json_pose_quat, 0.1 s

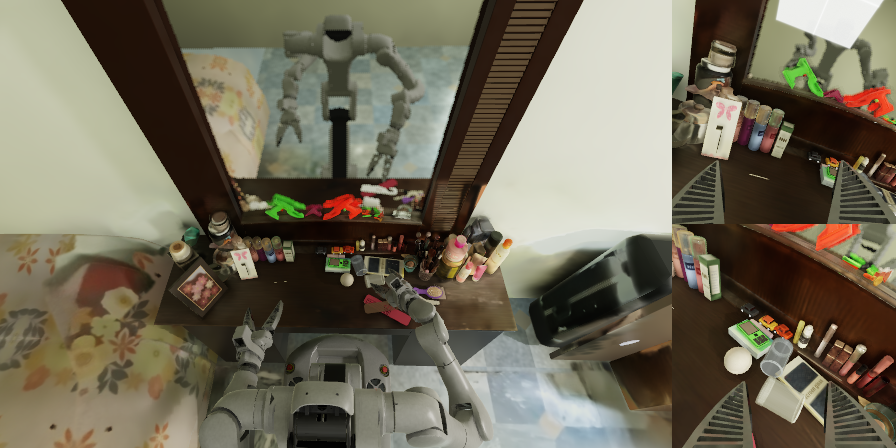R 514 -193 172, 69 35 -63, 59 -77 23, 82. L 359 247 249, 94 -3 -34, 9 -94 33, 119. Camera -91 -46 1468, 56 3 -83, 2 -100 -2
{"right": {"position": [0.514, -0.193, 0.172], "rotation": [0.036, -0.838, -0.336, -0.428], "gripper": 0.082}, "left": {"position": [0.359, 0.247, 0.249], "rotation": [0.113, 0.808, 0.134, 0.563], "gripper": 0.119}}

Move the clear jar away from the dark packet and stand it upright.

{"right": {"position": [0.536, -0.197, 0.154], "rotation": [0.032, -0.795, -0.474, -0.377], "gripper": 0.084}, "left": {"gripper": 0.118}}
